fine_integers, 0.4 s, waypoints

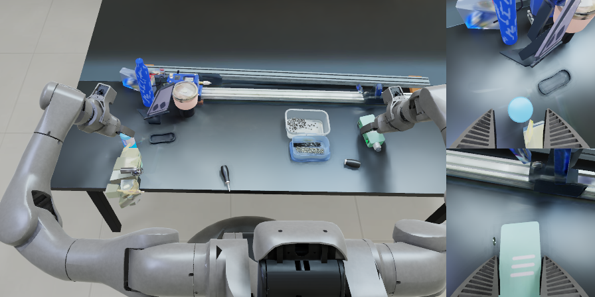R 622 -410 26, 40 7 -92, 17 -99 -1, 58. L 547 432 128, 40 -14 -90, -35 -94 -1, 67. Camera -184 108 1161, 54 0 -84, 0 -100 0
62229,-41026,2645,-30226,-2538,-6355,5838,54658,43234,12771,29510,-5286,6653,6749

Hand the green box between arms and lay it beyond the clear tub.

62528,-41368,2866,-30261,-2497,-6459,7775,54661,43468,12969,29541,-5230,6659,6854
